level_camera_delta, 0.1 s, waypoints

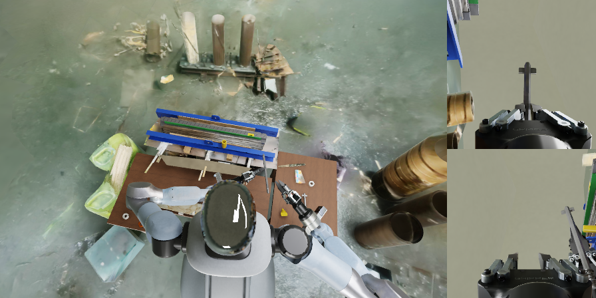R 234 1011 359, -63 -31 71, -22 95 22, 33. L 183 1081 457, 88 -29 37, -22 -95 -21, 11. Camera 1794, -1 88 47, 100 2 0

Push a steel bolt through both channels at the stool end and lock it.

R524550477489509515501 L533499512500499498489
